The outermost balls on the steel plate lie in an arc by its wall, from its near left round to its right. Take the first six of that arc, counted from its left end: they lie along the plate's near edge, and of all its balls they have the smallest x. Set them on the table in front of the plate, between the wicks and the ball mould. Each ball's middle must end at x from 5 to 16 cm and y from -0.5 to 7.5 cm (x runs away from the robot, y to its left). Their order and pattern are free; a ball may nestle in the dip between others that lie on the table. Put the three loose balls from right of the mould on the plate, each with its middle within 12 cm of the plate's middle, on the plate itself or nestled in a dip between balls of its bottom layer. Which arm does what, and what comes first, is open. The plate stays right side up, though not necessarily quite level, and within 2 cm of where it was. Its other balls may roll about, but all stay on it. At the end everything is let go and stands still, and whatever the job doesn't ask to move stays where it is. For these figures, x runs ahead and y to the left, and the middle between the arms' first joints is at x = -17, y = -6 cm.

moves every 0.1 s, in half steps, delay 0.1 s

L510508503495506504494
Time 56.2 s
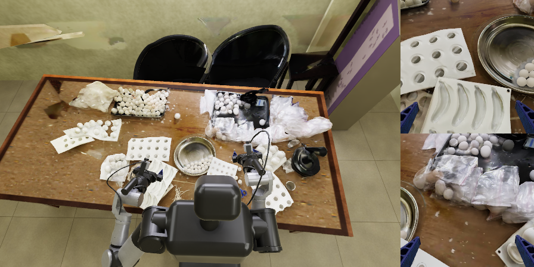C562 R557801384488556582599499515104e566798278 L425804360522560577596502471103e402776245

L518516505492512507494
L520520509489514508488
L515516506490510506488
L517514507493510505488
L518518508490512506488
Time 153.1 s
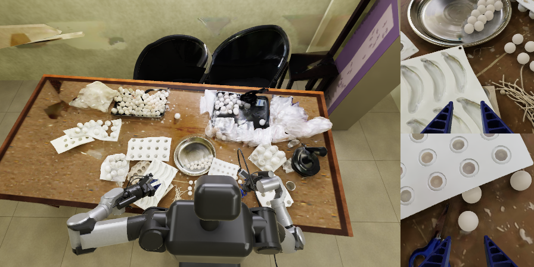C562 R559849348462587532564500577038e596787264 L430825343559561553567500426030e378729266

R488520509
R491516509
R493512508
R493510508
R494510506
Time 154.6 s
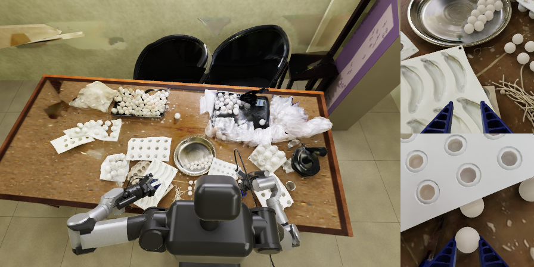C562 R556855351462587532564500577024e593789266 L430825343559561553567500426030e378729266

R499498502500500500494
R499500502500500500494
R499478502502500501504
R500456500
R490430510
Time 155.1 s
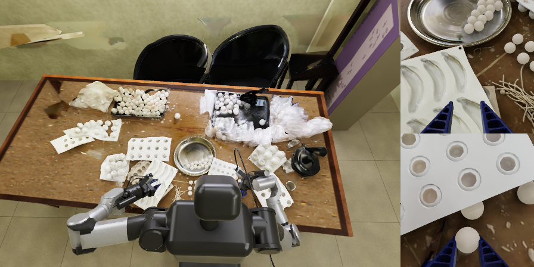C562 R555851351461586532564500577024e593789268 L430825343559561553567500426030e378729266

R475414520503500502500
R459428537506498506500
R452458542506500506500
R448472540506500506500
R446482539504500505500
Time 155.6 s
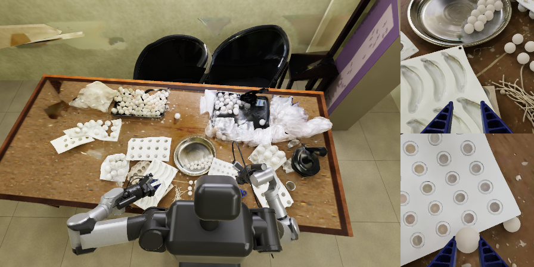C562 R545836359458584536565500576024e592790276 L430825343559561553567500426030e378729266

R444490542504500505500
R443494541503498506500
R444494542503500506500
R443494544504500505500
R443494541504500505500
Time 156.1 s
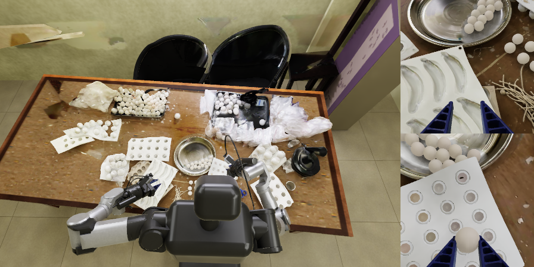C562 R531834370455580539565500576024e584792286 L430825343559561553567500426030e378729266

R443494541504500505500
R442494543503500506500
R444494542503500506500
R446496543504500505500
R442496543504500505500
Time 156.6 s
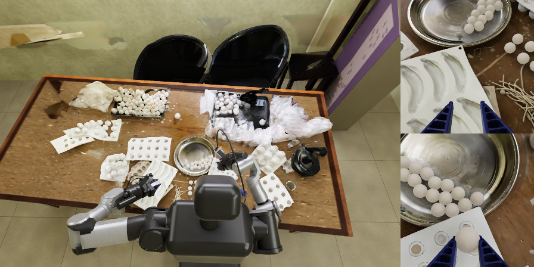C562 R517832381451576542565500576024e575792296 L430825343559561553567500426030e378729266

R443494541504500505500e482488540
R444496542504500505500e488484542
R446500543504500505500
R445500540504500505500
R449516538503500504500
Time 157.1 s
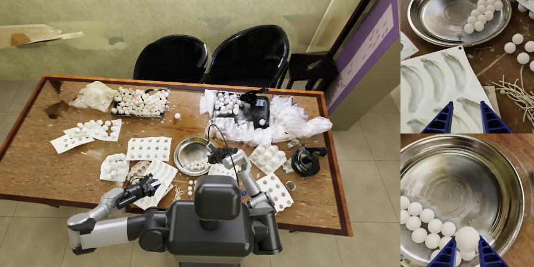C562 R502831392447571546566500575024e569789305 L430825343559561553567500426030e378729266

R452532537503500504500e481482533
R456540533503500504500e488480534
R472554526
R480560516
R484558507
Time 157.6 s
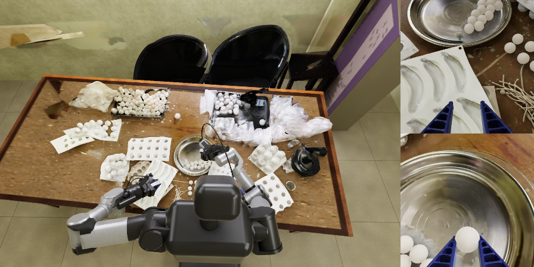C562 R492841400445569548566500576024e563786311 L430825343559561553567500426030e378729266

R489544508e495486520
R493536505e503484523
R502530505
R499526502
R497520501
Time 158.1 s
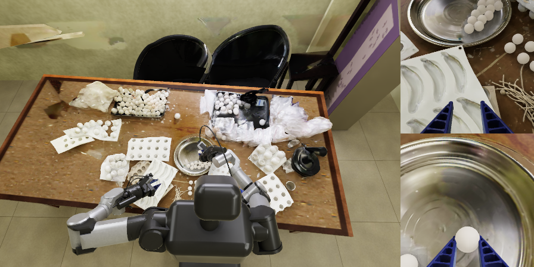C562 R490849402445569548566500575024e561784315 L430825343559561553567500426030e378729266

R497516501
R499514502e505486516
R499514502e506484517
R505514503
R500514500
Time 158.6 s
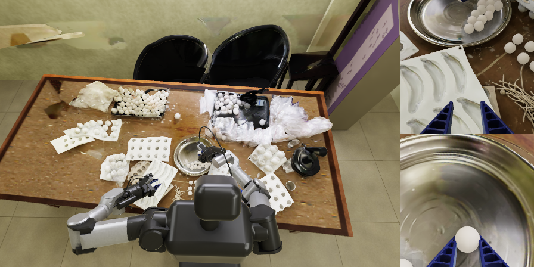C562 R489853402445569547566500575024e560782317 L430825343559561553567500426030e378729266

R497510501
R500506500498500499514
R502502501498500499507e505492507
hold
R504502500
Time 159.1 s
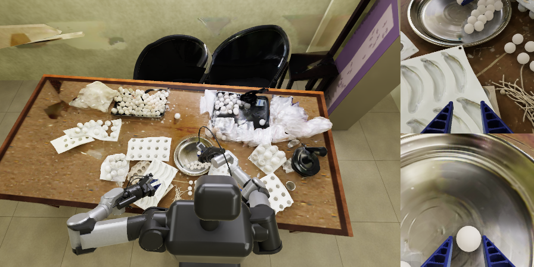C562 R489854402445569547565500576032e560781317 L430825343559561553567500426030e378729266

hold
hold
hold
hold
hold
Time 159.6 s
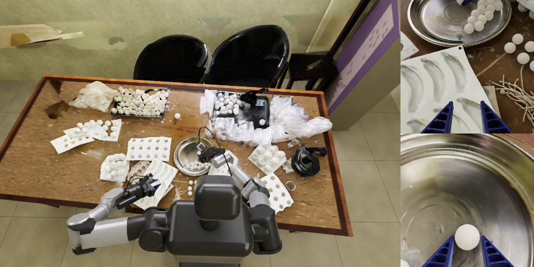C562 R489854402446570547566500575032e561781317 L430825343559561553567500426030e378729266

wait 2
R504476500
R511456497
R518430492
R523412488501498498500
R542412482500492496500
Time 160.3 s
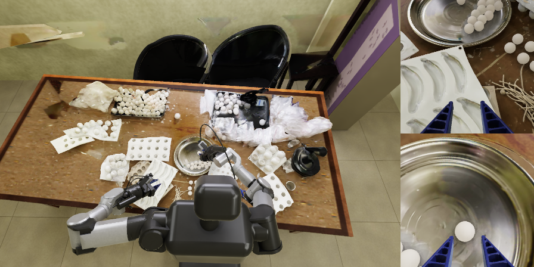C562 R493841401446571546566500575032e569780317 L430825343559561553567500426030e378729266

R559424473497490494500
R571460471495492493500
R565484470496492495500
R565500470497494494500
R564502472498494495500
